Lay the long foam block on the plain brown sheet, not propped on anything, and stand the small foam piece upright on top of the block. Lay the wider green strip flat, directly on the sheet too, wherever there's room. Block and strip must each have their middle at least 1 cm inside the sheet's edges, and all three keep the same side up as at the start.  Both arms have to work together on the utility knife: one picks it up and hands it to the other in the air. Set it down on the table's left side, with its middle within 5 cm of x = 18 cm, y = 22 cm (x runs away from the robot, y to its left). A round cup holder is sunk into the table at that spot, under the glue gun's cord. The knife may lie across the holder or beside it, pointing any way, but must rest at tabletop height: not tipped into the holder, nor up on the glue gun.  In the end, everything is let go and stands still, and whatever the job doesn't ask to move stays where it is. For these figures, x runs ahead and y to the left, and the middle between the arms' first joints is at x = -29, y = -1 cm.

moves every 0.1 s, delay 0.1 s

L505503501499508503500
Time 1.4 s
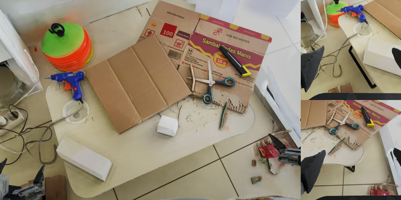C570 R586703309464558573591505541092e593670165 L426702285511559580599500486093e437646138

L511507502497515506500
L510510502496518507500
L510509502496518507500e455482518
L508509502496518508500e455480520
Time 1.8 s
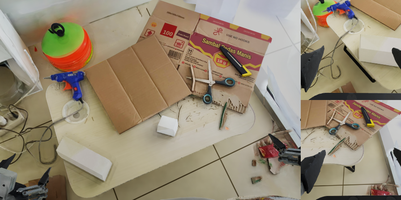C570 R586703309464558573591505541092e593670165 L431704287523563574594506466093e427644142

L510509502496518508500
L509509502497518507500
L509508502497518507500
L508509502496518507500
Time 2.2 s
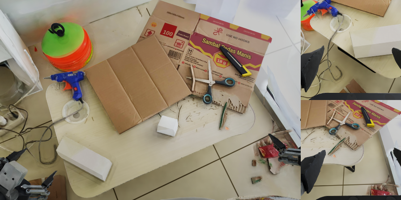C570 R586703309464558573591505541092e593670165 L436708287535571561579513440093e408637152

L509507503497518507500
L508507503497518508500
L509508501496518507500
L509508502497518507500
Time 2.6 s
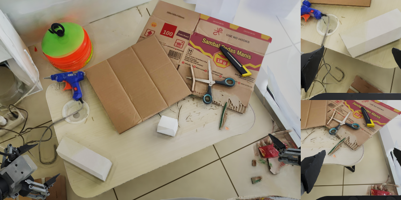C570 R586703309464558573591505541092e593670165 L439711288541577549562516423093e397632163

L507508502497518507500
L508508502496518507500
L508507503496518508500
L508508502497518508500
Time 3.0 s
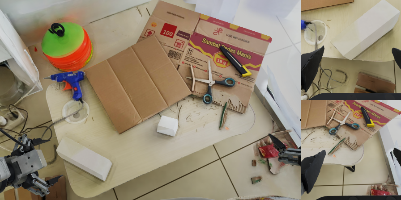C570 R586703309464558573591505541092e593670165 L443714289544583534538517409093e386625180

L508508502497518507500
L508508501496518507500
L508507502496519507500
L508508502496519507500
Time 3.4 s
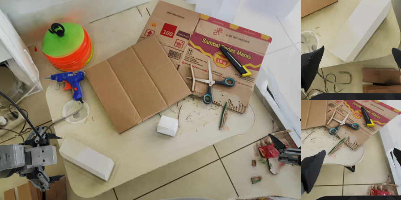C570 R586703309464558573591505541092e593670165 L447716290542589519512515402093e380614200

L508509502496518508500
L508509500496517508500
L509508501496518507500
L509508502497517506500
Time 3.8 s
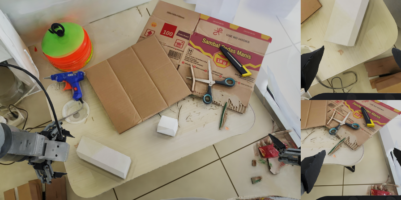C570 R586703309464558573591505541092e593670165 L451720291534594502481509402093e380603225

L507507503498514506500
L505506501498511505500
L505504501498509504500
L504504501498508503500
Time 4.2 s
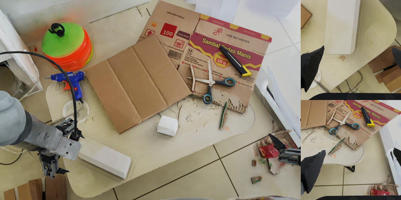C570 R586703309464558573591505541092e593670165 L454722291528596493465504407093e384598240

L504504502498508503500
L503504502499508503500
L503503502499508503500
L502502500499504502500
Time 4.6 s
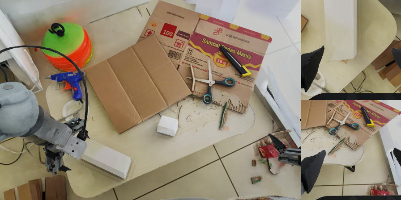C570 R586703309464558573591505541092e593670165 L456723292523597489455501411093e387597247

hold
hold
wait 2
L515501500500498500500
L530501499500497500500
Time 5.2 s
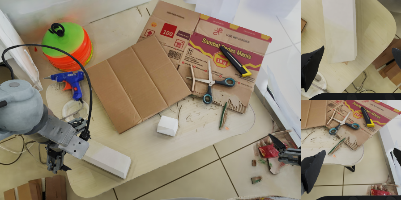C570 R586703309464558573591505541092e593670165 L457724293522597489455500411093e389597251

L537500497500498499500
L527500496499498499500
L515508497
L508515499
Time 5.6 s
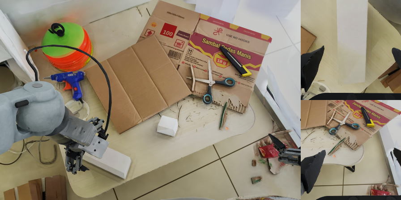C570 R586703309464558573591505541092e593670165 L468724292523597489458500409093e391598257

L504517499
L502514500
L502511501
L502508501
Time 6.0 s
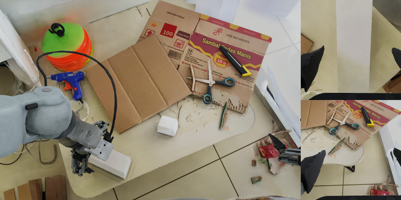C570 R586703309464558573591505541092e593670165 L470731292523597488458499409093e393601261

L501507501
L501506501
L501506501
L501506501
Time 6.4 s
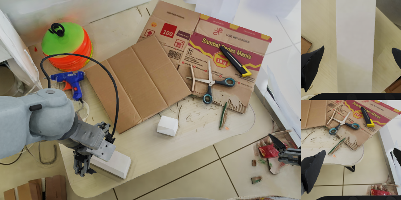C570 R586703309464558573591505541092e593670165 L471733292523597488458499409093e394602262

L501506501
L501503501
hold
hold
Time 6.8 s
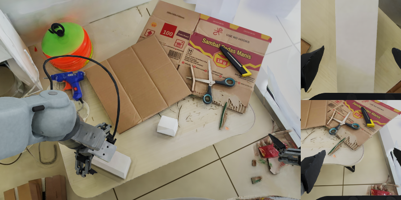C570 R586703309464558573591505541092e593670165 L471734292523597488458499409093e395603263

hold
L500500501501499500460
L500500501501499500460
L500500499500500500460
L500500499500500500460
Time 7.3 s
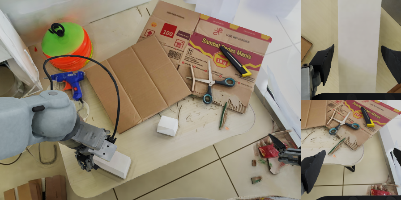C570 R586703309464558573591505541092e593670165 L471734292523597489458500409054e395603263

L500500499500500500460
L500500498499500500460
L500500498499500500460
L500500499500500500460
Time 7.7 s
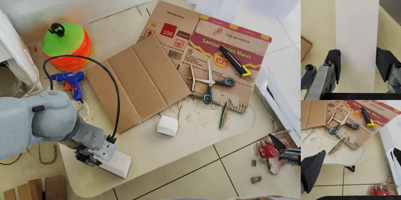C570 R586703309464558573591505541092e593670165 L471735292523597489458500409042e395603263

L501500499500500500460
L503490510500496500490
L505480521500491500490
L508472536501488499490
L508469542500486499490
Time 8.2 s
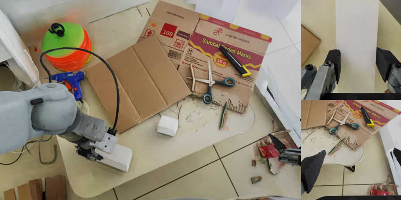C570 R586703309464558573591505541092e593670165 L473728299524597491468499405042e395601264

L508470546500485500490
L509471548501484500490
L508477542501486500490
L506481537501488500490
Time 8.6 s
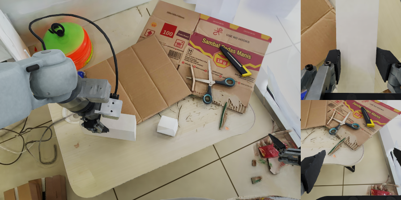C570 R586703309464558573591505541092e593670165 L475718315525597496487499401042e397599266

L506484532500489500490
L506484534500489500490e515488513
L506485535500489500490e518485515
L504487535501489501490
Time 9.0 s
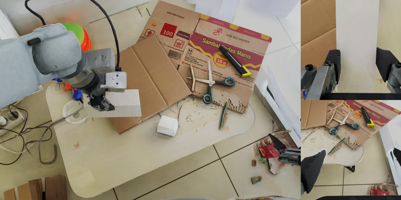C570 R586703309464558573591505541092e593670165 L478712328526597500503499400042e402597271

L504490535501488501490
L506491536500488500490
L506494535500488499490e521490516
L505505534500488500490e524492517
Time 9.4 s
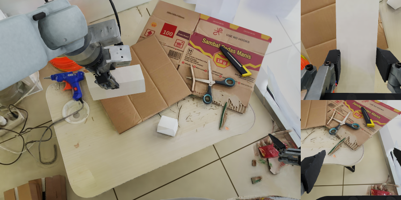C570 R586703309464558573591505541092e593670165 L480708341525597504520499402042e408595276

L503514534501489501490
L503518529500490500490
L502524522500492500490e521507516
L502528519500493500490e523505516
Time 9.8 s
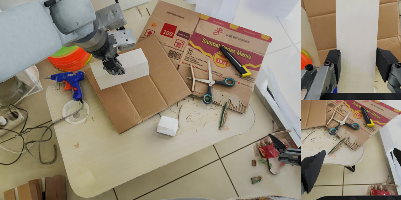C570 R586703309464558573591505541092e593670165 L482713354524597508534499406042e416597283

L499530514500494501490
L498519510500496500490
L500516505e513502507
L501516505500498500490e515499508
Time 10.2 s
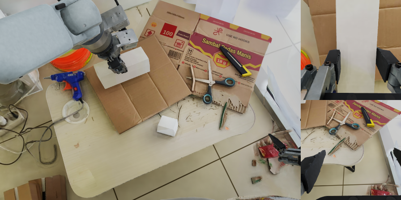C570 R586703309464558573591505541092e593670165 L483723358524597510540499408042e422600288

L498516504
L499513504
L500511502500499500490
L500509502e509499504
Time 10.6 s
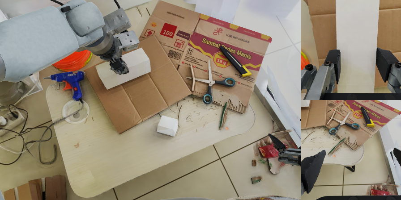C570 R586703309464558573591505541092e593670165 L483728360523597510541500409042e426601290

L500507502e510496504
L499506502500499500490
L498505503
L500506502
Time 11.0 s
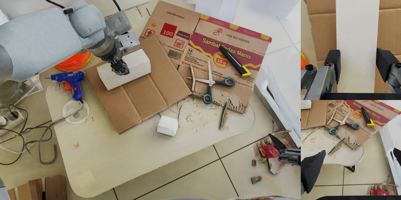C570 R586703309464558573591505541092e593670165 L483731361523597511543500409042e429601292

L501505501
L500503500e505498502
Le504496501
hold
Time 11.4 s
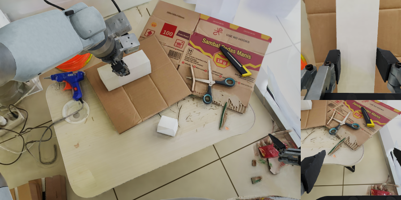C570 R586703309464558573591505541092e593670165 L483733361523597510543499410042e430602292

hold
hold
hold
R500500500500500500460 L500499501500499500518
R500500500500500500460 L500500501500499500518
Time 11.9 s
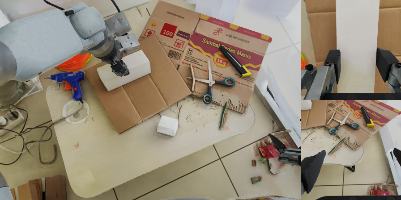C570 R586703309464558573591505541084e593670165 L483733361523597510543499410042e430601293

R500500500500500500460 L500500500500500500516
R500500500500500500465 L500500500500500500507
R500500500500500500477
R500500500500500500487
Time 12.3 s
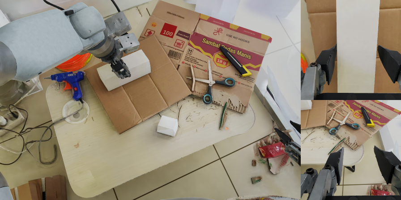C570 R586703309464558573591505541038e593670165 L483733361523597511543500410058e430601293

hold
hold
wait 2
R492511506497506499500 L500492499
R484522511494512499500 L500484499
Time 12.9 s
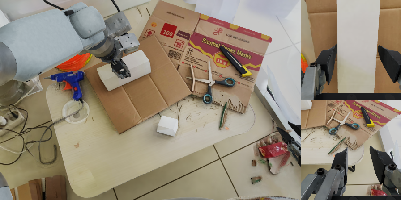C570 R587705309466559574592504539031e594670165 L483732361523597511543500410058e430601292

R471523514494513501500e528492504 L500477496501502498500
R472523515494513500500e580474512 L500476493501503497500
R478524505493508499500e581472516 L500484493500503498500
R475530503490510499500e572487533 L500484489500504497500e495483493
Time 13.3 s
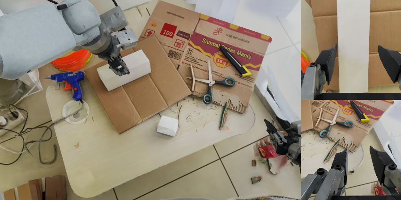C570 R581711315480563575598506521031e602669169 L483724360525596511541500409058e427595290

R474532506490512498500 L499480485501506496500e490480489
R477521507494508499500e527515539 L497484488501505497500
R477520509495507500500e511523540 L499487485501505496500
R480524512493511499500 L499486481501507495500
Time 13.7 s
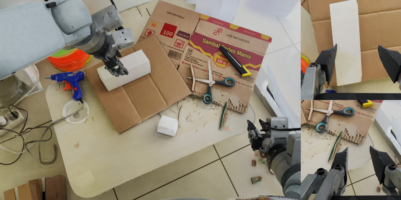C570 R573723318494572569600505503031e617672185 L483717355532594511534499406058e423589286

R481518510495508499500 L498488486500505496500
R480517510496508500500 L499489486500505497500
R483520510495510500500e477529531 L499489485501506496500
R480520510495509500500e477526533 L498488486501505496500
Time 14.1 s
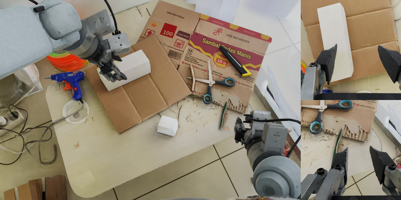C570 R567729321504576564599504490031e613682195 L483713350537592509527499404058e419586282

R489510507497505499500 L499494490500503498500
R490509505498504500500 L500495492501503498500
R492510505498505500500e497508521 L499495493501503498500
R491511505497504500500e503506525 L498496493500502498500
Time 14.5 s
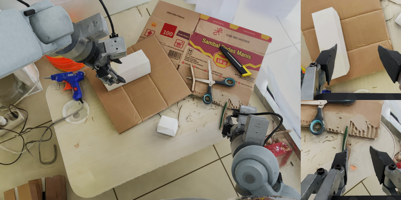C570 R563734323510579560598502480031e606689204 L483710347541591509522500402058e416585279

R494508505498503499500 L500496494500502498500
R495506504498503500500 L499497494
R494506503e506501518 L499497495500502499500
R495505503499502500500e512499522 L499497496
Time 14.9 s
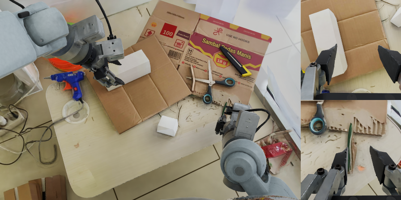C570 R560738324513581557597502475031e605692211 L483708345543590508519500402058e414584277

R498504504499502498500 L499498497500502499500
R495505503499502499500 L499498496
R496504502e502501513 L499498497
R498502501e506499510 L499499498
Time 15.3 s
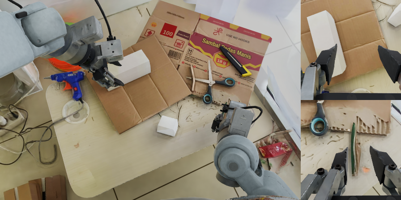C570 R559740325515582555596501472031e606692216 L483707344544590507518500402058e413584277

R500500501
hold
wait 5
R500503501499501500500
R499505501
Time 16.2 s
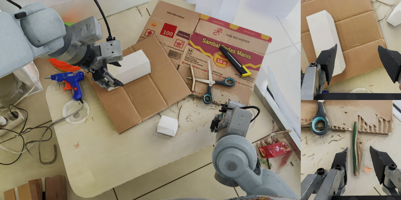C570 R559740326516582555596500472031e607692218 L483707344544590507517499402058e413583276

R499505501
R499505500e508497508
R499506501e509497509
R501505501500501500500
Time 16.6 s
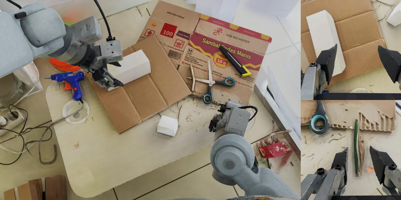C570 R558742326516582555596500471031e607692219 L483707343544590507517499402058e413583276

R500506500
R500506500
R500506500e506498505
R500506499e507497505
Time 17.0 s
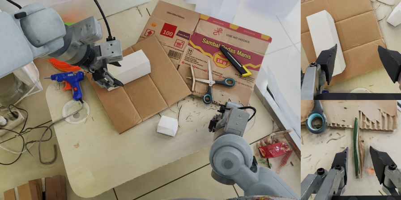C570 R558744326516582555595501470031e608692220 L483707343544590507517499402058e413583276

R500500500
R500500500
hold
hold
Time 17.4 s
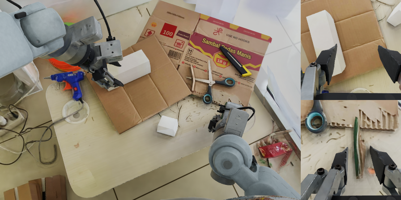C570 R558744326517582555595501470031e610691221 L483707343544590507517499402058e413583276

hold
R500502500500500500469
R500503500500500500469
R500502500500500500479
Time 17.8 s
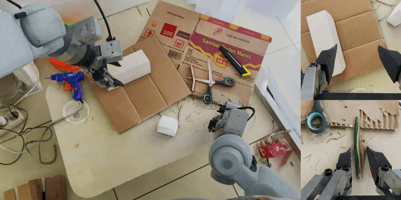C570 R558744326516582555595501470016e610691222 L483707343544590507517499402058e413583276

R500502499500500500485
R500502499500500500485
R500502499500500500485
hold
R501502499
R501502499
R501502499
R498488503500499500490
R496474507499497500490
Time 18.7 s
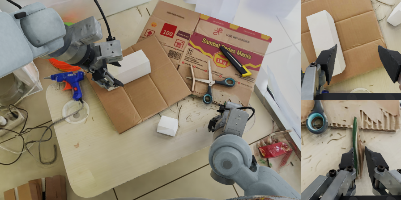C570 R558744326516582555596501471016e610691222 L483707343544590507517499402058e413583276

R489473521500493501490
R485480533501490501490
R486489532500490501490e512493539
R487491532500490501490e517488543
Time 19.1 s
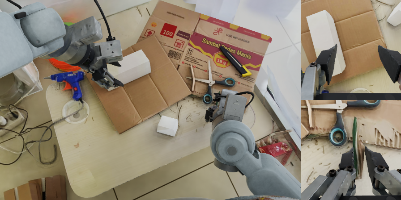C570 R552737335508584554599502483016e609691232 L483707343544590507517499402058e413583276

R486492534500489500490
R485494532500490500490
R481495529500492500490e503490538
R476497527500493500490e501488541
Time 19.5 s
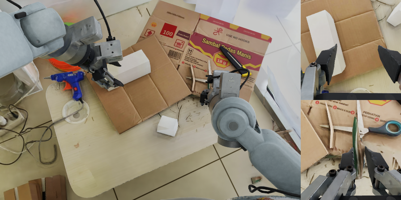C570 R546735346500584555600503495016e612688245 L483707343544590507517499402058e413583276

R477496527500494499490
R473499519500499499490
R466501511501503500490e475503527
R464503506501504501490e477500527
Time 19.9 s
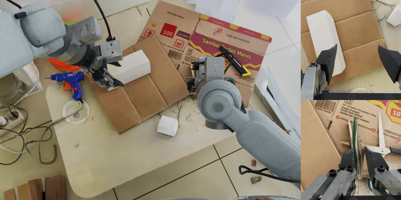C570 R536734354499584555600502499016e606687258 L483707343544590507517499402058e413583276

R467504501501508499490
R468505496501511499490
R467506491500509500490e466507511
R482504495500506500490e484499512
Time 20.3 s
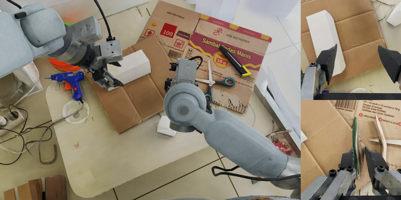C570 R523736354506583556599502487016e594689264 L483707343544590507517499402058e413583276

R488505498501504499490
R489508498501504499490
R487510496500503500490
R491508497500503500490
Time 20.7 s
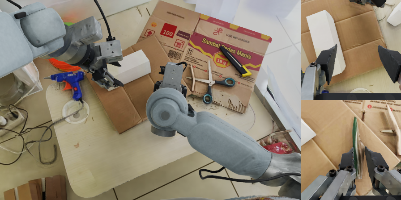C570 R518738352510582556598501481016e588690266 L483707343544590507517499402058e413583276

R494506498
R494505498500502500490
R495505498
R495505497500502500490e495500502
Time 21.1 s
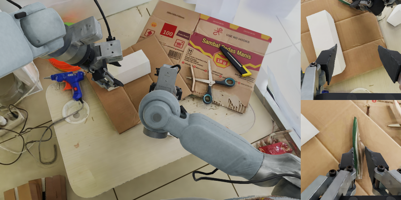C570 R515741352512582556597501477016e584691266 L483707343544590507517499402058e413583276

R495505497e493501500
R495503499500501499490
R497502499
R499502498e500499501
